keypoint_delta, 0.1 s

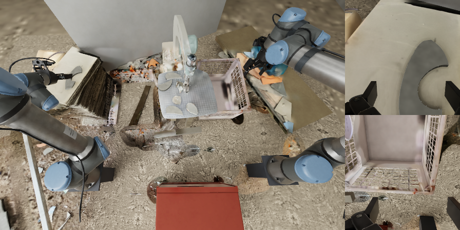R 466 653 522, -4 99 -15, 100 5 8, 87. L -696 747 588, -2 71 70, 100 0 2, 87. Camera 1143, 1 92 38, 100 -1 0

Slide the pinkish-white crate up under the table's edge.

R435595528505492459505489455 L500500500505500500496500500
